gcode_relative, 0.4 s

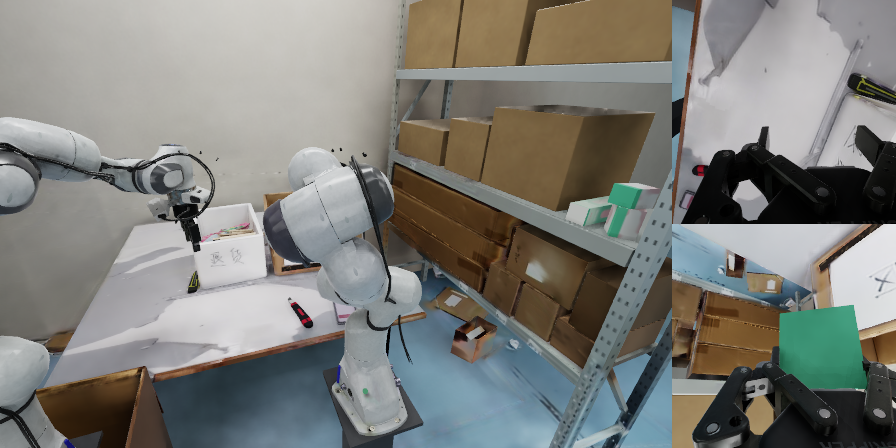R 424 -494 340, 44 -61 -66, 82 57 1, 71. L 483 50 277, 0 0 -100, 95 31 0, 88. Camera -607 -98 808, 86 -29 -41, -32 -95 0

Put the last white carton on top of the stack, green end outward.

T1 G91 G1 X-9.9 Y-84.1 Z50.4 A-0.3 B-0.1 C-5.5 S30.9
T2 G91 G1 X0.0 Y0.0 Z0.0 A0.0 B0.0 C0.0 S88.4
